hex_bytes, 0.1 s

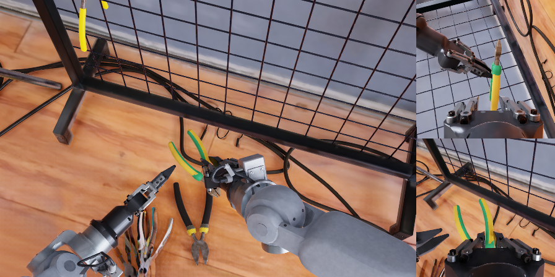R -4 1028 403, -39 70 60, 91 19 37, 15. L -80 1005 368, 67 7 74, -24 96 13, 36. Camera 1254, 0 92 40, 100 0 0

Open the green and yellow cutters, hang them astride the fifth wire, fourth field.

80A7EC7F48168067FFFFF82B80F7FD80880E8229EB
